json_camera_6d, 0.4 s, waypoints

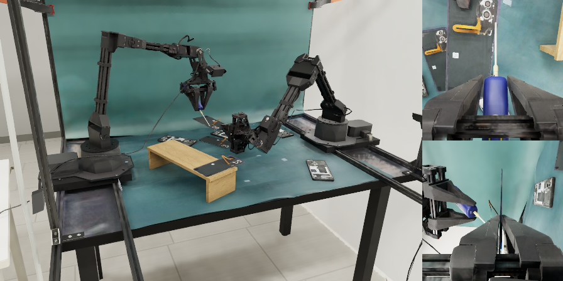R 56 -55 1337, -56 -37 74, -3 90 43, 2. L -44 -130 1351, 7 98 16, -72 16 -67, 27. Camera 553, 1 -93 -36
{"right": {"position": [0.056, -0.055, 1.337], "rotation": [0.830, -0.215, 0.515, -0.030, 0.904, 0.426], "gripper": 0.002}, "left": {"position": [-0.044, -0.130, 1.351], "rotation": [0.687, 0.066, -0.724, -0.723, 0.163, -0.671], "gripper": 0.027}}

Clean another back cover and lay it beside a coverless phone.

{"right": {"position": [0.057, -0.056, 1.336], "rotation": [0.830, -0.213, 0.515, -0.033, 0.904, 0.427], "gripper": 0.000}, "left": {"position": [-0.069, -0.140, 1.379], "rotation": [0.697, 0.058, -0.714, -0.714, 0.147, -0.685], "gripper": 0.000}}
